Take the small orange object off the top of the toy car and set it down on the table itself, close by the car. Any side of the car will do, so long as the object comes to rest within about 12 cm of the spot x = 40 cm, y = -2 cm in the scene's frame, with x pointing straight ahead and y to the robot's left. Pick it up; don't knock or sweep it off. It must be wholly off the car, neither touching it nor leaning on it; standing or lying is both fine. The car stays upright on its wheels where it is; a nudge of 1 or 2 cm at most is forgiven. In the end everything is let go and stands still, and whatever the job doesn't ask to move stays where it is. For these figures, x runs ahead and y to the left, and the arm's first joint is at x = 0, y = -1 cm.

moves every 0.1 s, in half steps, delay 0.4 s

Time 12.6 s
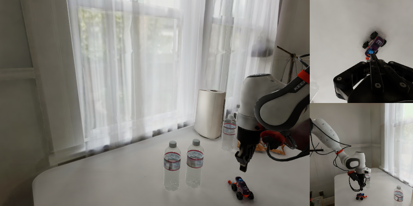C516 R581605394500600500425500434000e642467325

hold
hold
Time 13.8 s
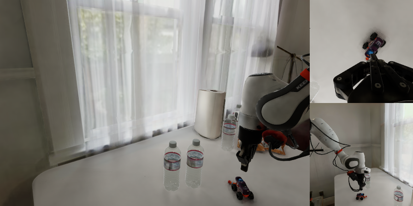C516 R581605394500600500425500434002e642467324

R473542535490506490517
R477542532490506490508
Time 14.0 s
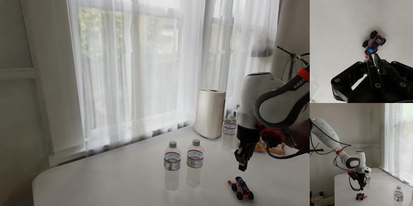C516 R579604396500600499425499434019e641467326

R481534530492506490500
R488530522492506490500
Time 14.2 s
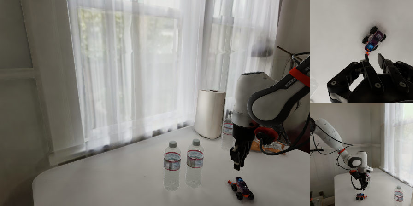C516 R578605398501600498425499434032e640468328

R492526518494506490500
R496524512494506490500
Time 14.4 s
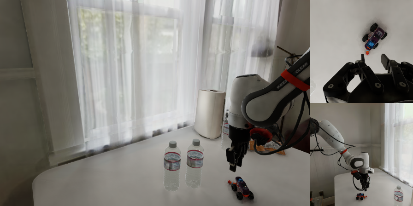C516 R576607400501600496425499434045e637470332

R498524510494506488500
R500524510494506488500
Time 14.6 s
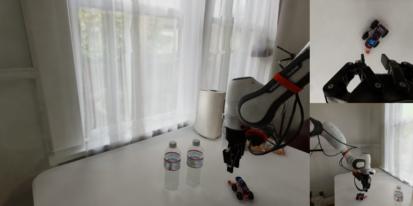C516 R574610401503600494424498435044e635472335

R500522510494506490500
R500516510496506490500
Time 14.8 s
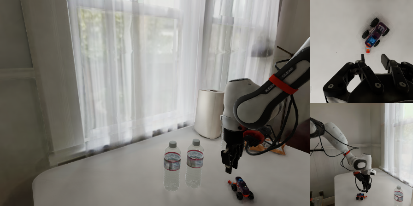C516 R574611402503600493424498435044e634473337

R502512508498504492500
R502506506498504492500
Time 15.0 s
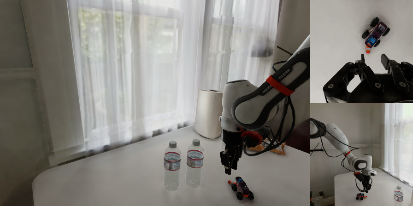C516 R574613402504600492424498435044e633473338

R502504506498504492500
R502504506498504492500
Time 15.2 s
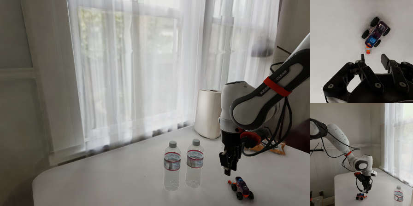C516 R574614402505599491423498436044e632474339

R502504506500504492500
R502504506500504492500
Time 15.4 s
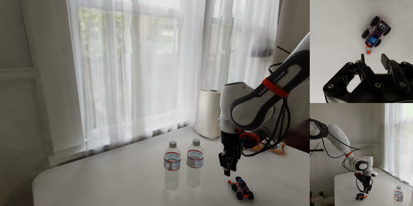C516 R573615402505599490423498436044e632475340

R502504506500504492500
R502504506500504492500
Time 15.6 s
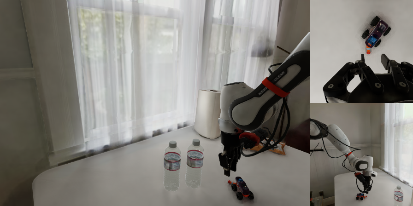C516 R573615402505599490423498436044e631475340

R502504506500504492500
R504504506500502492500
R504504506500502492500
R504504504498502492500
R504520504500502492488
R504536504500502492488
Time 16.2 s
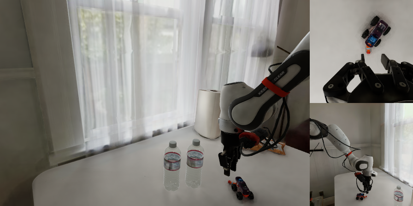C516 R573615403505599490423498437044e631475340

R504536504500502492490
R504542506500502494500
R502542510502502494500
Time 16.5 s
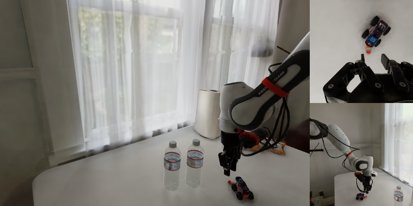C516 R573615402505599490423498437043e631475340

R502540512502502494500
R500534512504502494500
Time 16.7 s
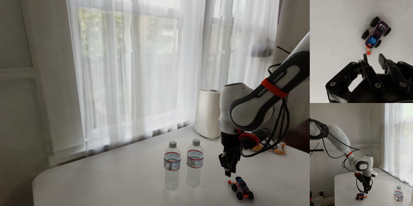C516 R574616402506599489423498437033e631475341

R500530512504502494500
R500528512504502496500
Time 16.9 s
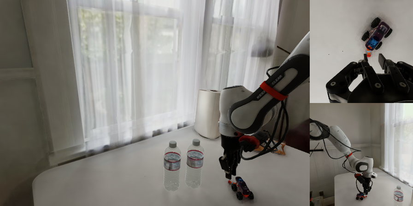C516 R574618401506599488423497437032e630476342

R500528510504502496500
R500526510504502494500
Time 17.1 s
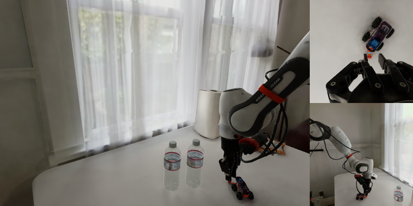C516 R574621401506599488423497437032e629477343

R500524508502502494500
R500522508502502494500
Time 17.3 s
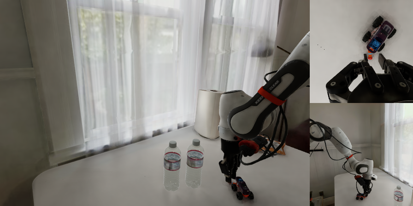C516 R574622401506599488423497437032e629478344

R500518510504502494500
R498514512504502496500
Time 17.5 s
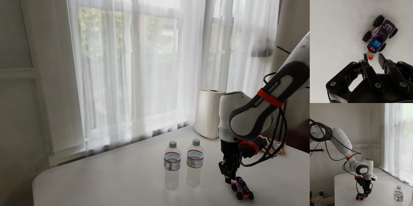C516 R574624401506599488423497437032e628478345

R498512512504502496500
R498510510504502496500
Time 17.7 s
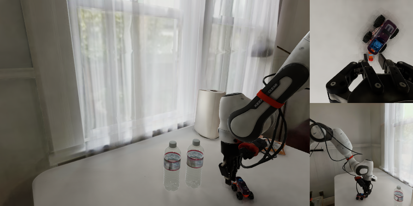C516 R575625401506599488423497437032e628479345

R500510510504502494500
R500510508502502494500
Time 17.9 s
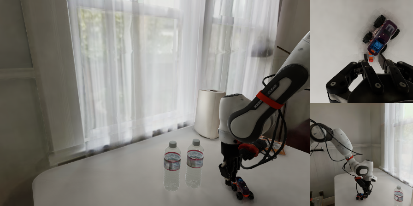C516 R575626401506599488423497437032e628479345

R500510508502502494500
R500510508502502494500
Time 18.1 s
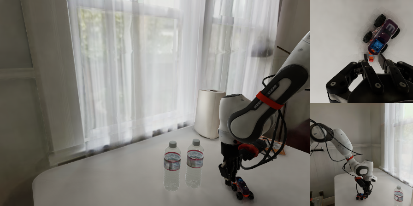C516 R575626401506599488423497437032e628479345

R500510508502502494500
R500508510502502494500
R498508508
R498506506
R500504502
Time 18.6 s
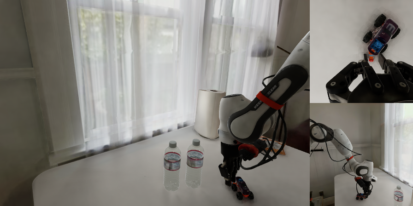C516 R575626401506599489423497437032e628479346

R500502502
hold
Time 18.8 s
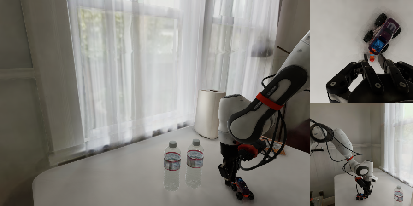C516 R575626402507599489422499437032e627480346

hold
R500500502502500498468
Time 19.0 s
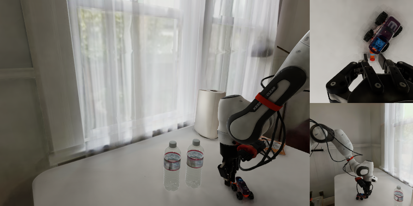C516 R574627402507599489422499437032e627480346

R500500500502500498468
R500500500500500498470
R500500500500500498479
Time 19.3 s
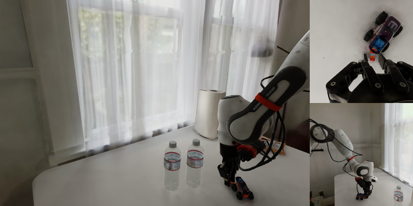C516 R574627402507599489422499437032e627480346

R502500500500500498488
R502500500500500498489
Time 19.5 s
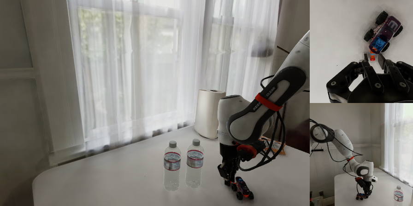C516 R574627402507599489422499437021e627480346

R502500500500500498489
hold
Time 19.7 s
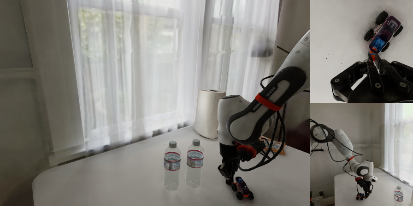C516 R574627403507599490422499437012e627480346

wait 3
R498494504
R496486508
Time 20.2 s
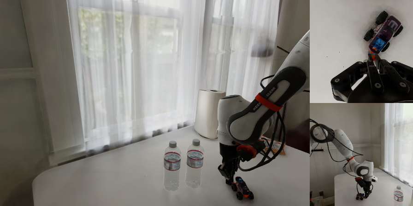C516 R574627403508599490422499437012e627480346

R498476520
R501468528
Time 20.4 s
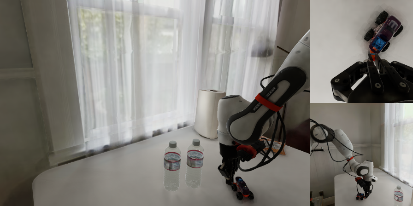C516 R574627403508599490422500437012e627480346

R504472524
R506480514
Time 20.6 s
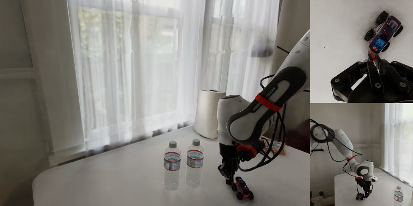C516 R574627403508599490422500437012e627480346

R506486504
R506490498
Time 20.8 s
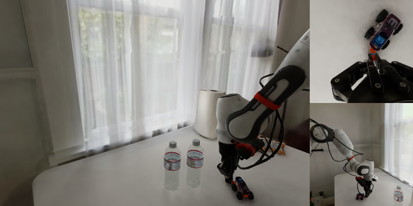C516 R574625405508599490422500437012e627480346

R506492496
R506492498
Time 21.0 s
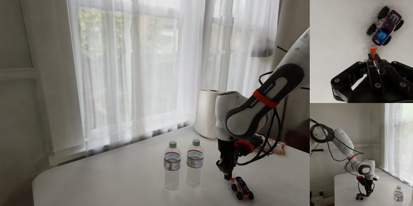C516 R574624407509599490421501438012e627480346

R504492498
R504492498
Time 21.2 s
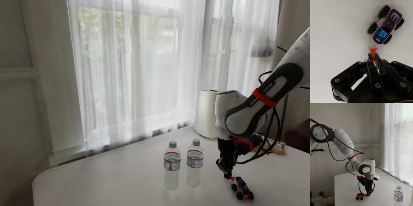C516 R574623407509599490422501438012e627480346

R504492498
R504492498
R504492498
R504492498
R504492498
R504492498
R502492496
R500494494
R498498492
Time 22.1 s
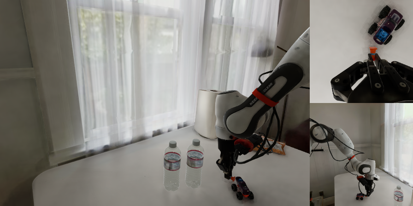C516 R574623407509599490422501438012e627480346

R498500492
R498502492
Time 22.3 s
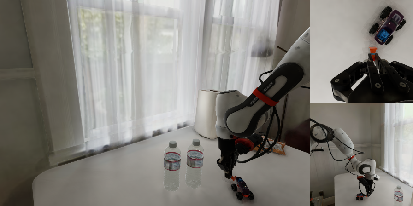C516 R575623408509599490422500437012e627480346

R498502492
R498502492
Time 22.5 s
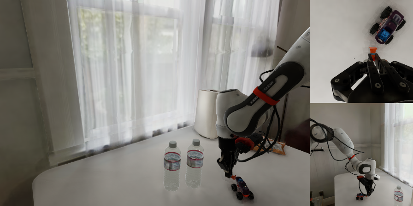C516 R575622408509599490422500437012e628480346

R498502492
R500502494
R500500496
hold
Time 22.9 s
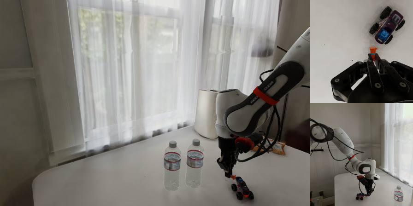C516 R575622407509599490422500437012e628480346

hold
hold
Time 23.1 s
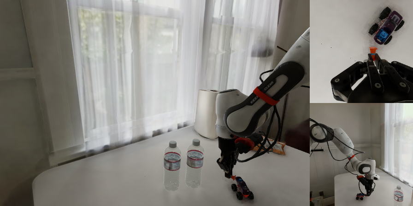C516 R575622407509599490423500437012e628480346

R522490506
R546482513
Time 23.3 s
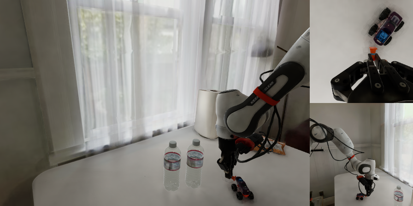C516 R575623407509599489423500437012e628480346

R572478511
R590478506
R590480500
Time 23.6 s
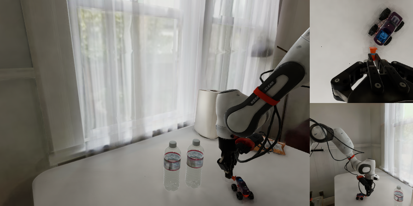C516 R575622407509599489423500437012e628479346

R584490490
R572500483
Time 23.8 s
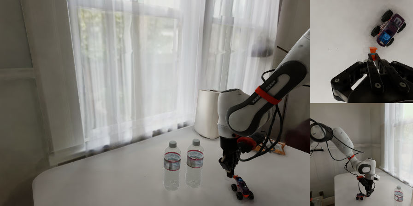C516 R579621408509599489422500437012e630478345

R560506483
R544508487
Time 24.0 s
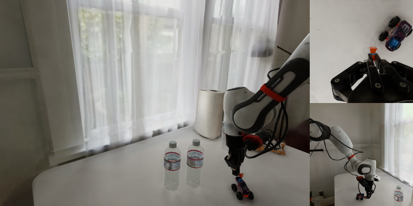C516 R584620408509599489422500437012e632477344

R530516493
R518520498
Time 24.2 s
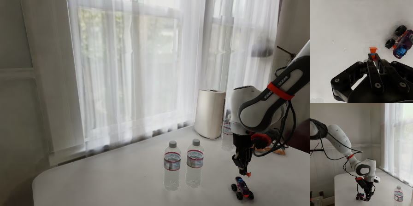C516 R591619407509599488422500438012e635475343

R512524500
R510524504
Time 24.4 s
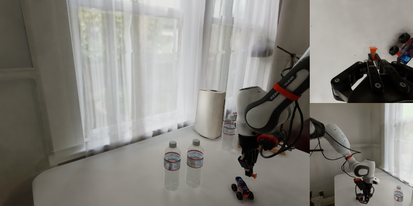C516 R595620406509599488422500437012e637474341

R508524506
R506526510
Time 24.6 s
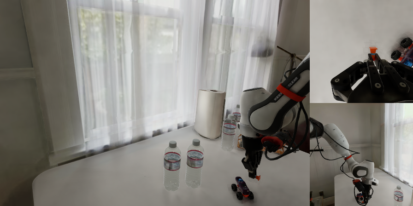C516 R598621404509599488422500438012e637473341

R504528514
R502528516
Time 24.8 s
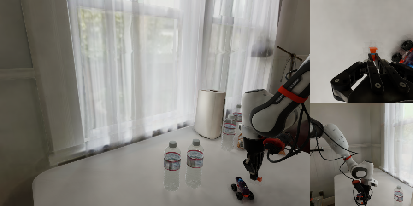C516 R599622403509599488422500437012e637473341

R500526518
R500522518
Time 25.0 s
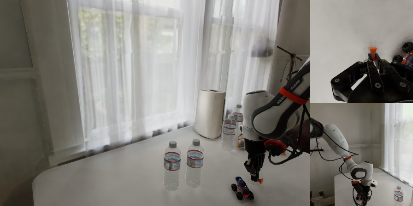C516 R599623402509599488422499438012e637473341

R500518518
R500516518
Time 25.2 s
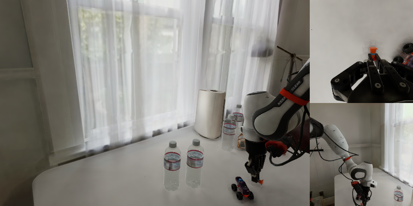C516 R600624402509599488422499438012e637474341

R500516518
R500516518
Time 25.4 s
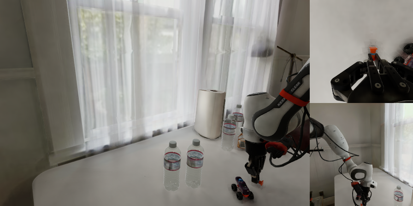C516 R600624402509599488422499438012e637474341

R500514516
R498512514
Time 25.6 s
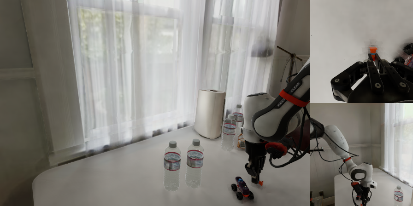C516 R600625402509599488422499438011e637474342

R496510514
R496510514
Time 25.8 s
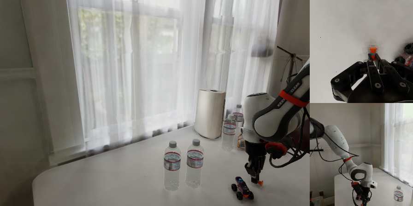C516 R600625402508599489422499438011e637474342

R496510514
R496510514
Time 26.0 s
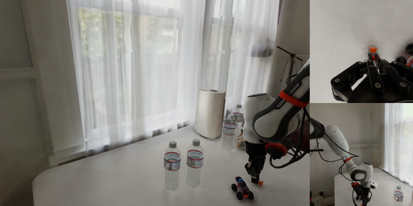C516 R600625403508599489422499438011e637474342

R496510514
R498508512
R498506510
R496504506
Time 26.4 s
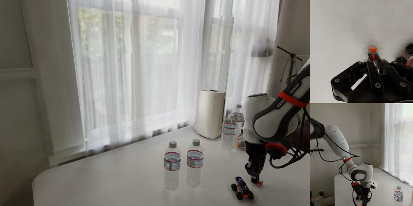C516 R600625403508599489422499438011e637474342

R496502504
R496500502
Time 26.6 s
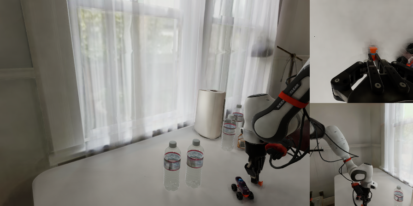C516 R600626403508599489422499437011e637475343

hold
hold
